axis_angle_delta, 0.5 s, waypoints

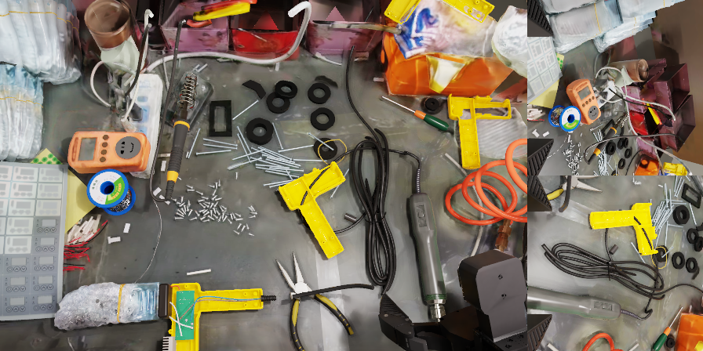R 248 -193 102, 50 20 -85, 35 -94 -1, 108. L 270 436 237, 75 -35 -57, -42 -91 1, 108. Camera 161 22 749, 35 2 -94, 5 -100 0

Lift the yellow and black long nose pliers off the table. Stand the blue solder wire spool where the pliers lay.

right position: -7.3 4.0 -3.6; rotation: -0.21 0.24 0.95 31.9
